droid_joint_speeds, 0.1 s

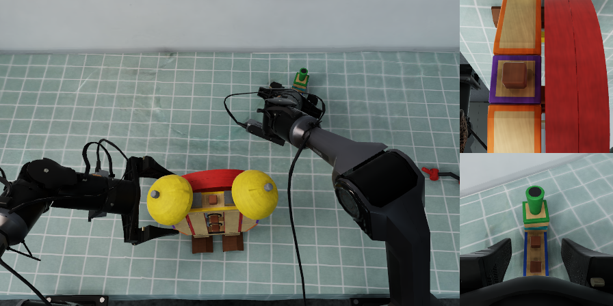R joints 31 126 -82 -64 40 -77, 492 -148 41, 64 -28 -71, -40 -91 0, 58. L joints -7 74 -35 -61 61 -66, 197 110 157, 6 -76 -64, 100 7 1, 95. Camera -7 -3 852, 40 0 -92, 1 -100 0

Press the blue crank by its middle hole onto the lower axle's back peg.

[-0.04, 0.06, -0.05, -0.03, -0.04, -0.01, 0.40, -0.12, 0.08, 0.01, -0.09, -0.12, 0.03, 0.04]
